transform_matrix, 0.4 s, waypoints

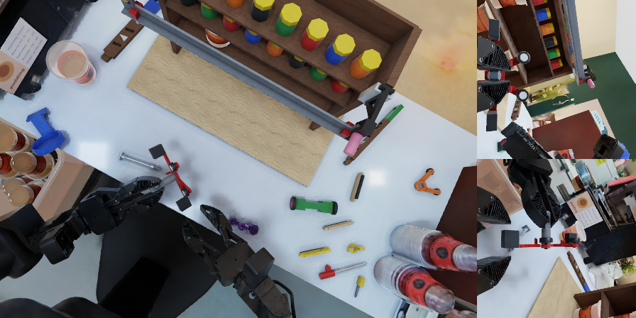R 228 -50 150, 32 87 -39, 82 -46 -35, 40. L 247 51 171, 77 -63 12, -57 -76 -32, 12. Camera 303 -47 840, 12 -4 -99, 47 -88 9
right matrix: 0.481 0.818 0.316 0.228 0.205 -0.456 0.866 -0.050 0.852 -0.352 -0.387 0.150; gripper: 0.040
left matrix: -0.297 -0.567 0.768 0.247 -0.179 -0.757 -0.628 0.051 0.938 -0.324 0.123 0.171; gripper: 0.012

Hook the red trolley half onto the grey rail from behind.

right matrix: 0.473 0.817 0.329 0.242 0.214 -0.469 0.857 -0.011 0.855 -0.335 -0.397 0.132; gripper: 0.041
left matrix: -0.296 -0.568 0.768 0.247 -0.179 -0.757 -0.628 0.051 0.938 -0.323 0.123 0.171; gripper: 0.000
